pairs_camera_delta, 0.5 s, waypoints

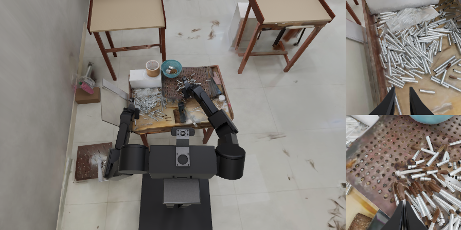R 79 -171 1366, -40 -10 91, 79 -53 29, 4. L -256 -34 1293, 9 -29 95, 99 13 -5, 17. Camera 1263, 1 -46 -89

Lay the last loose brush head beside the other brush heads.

R: position x=-98 y=+89 z=-30 rotation rx=+0.5 ry=-5.5 rz=-10.3 grip=-4 | L: position x=+0 y=+0 z=+0 rotation rx=+0.0 ry=+0.0 rz=+0.0 grip=+1
